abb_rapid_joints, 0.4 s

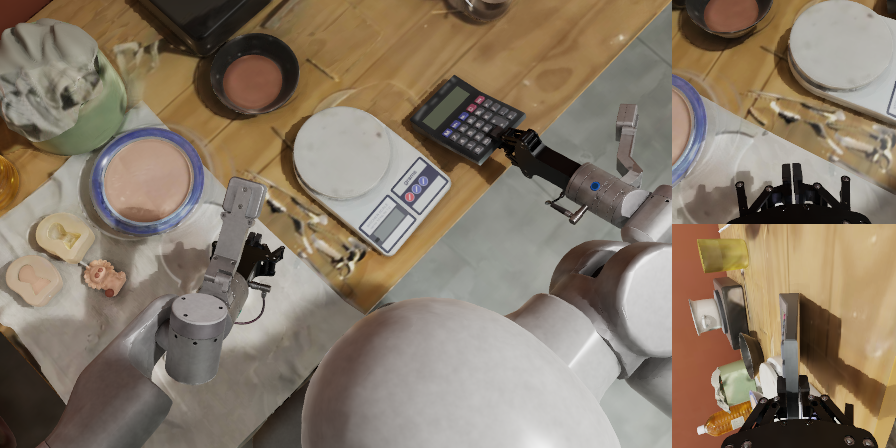R joints -68 8 40 -123 121 30 0, 223 -405 74, 91 5 -42, -42 -2 -91, 12. L joints -76 40 100 -121 -93 35 31, 352 -30 98, 35 -52 -78, -84 -54 -2, 2. Camera 110 40 1067, 18 -17 -97, -69 -73 0
T_ROB_R: MoveAbsJ [-68.5,7.8,40.1,-122.5,120.7,29.9,0.2], vmax, fine, tool0;
T_ROB_R: g_MoveTo 11.7;
T_ROB_L: MoveAbsJ [-75.5,40.0,99.9,-121.4,-93.4,35.1,31.1], vmax, fine, tool0;
T_ROB_L: g_MoveTo 1.7;

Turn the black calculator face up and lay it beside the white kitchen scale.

T_ROB_R: MoveAbsJ [-67.4,8.6,37.0,-118.3,117.3,29.0,4.1], vmax, fine, tool0;
T_ROB_R: g_MoveTo 0.0;
T_ROB_L: g_MoveTo 2.7;
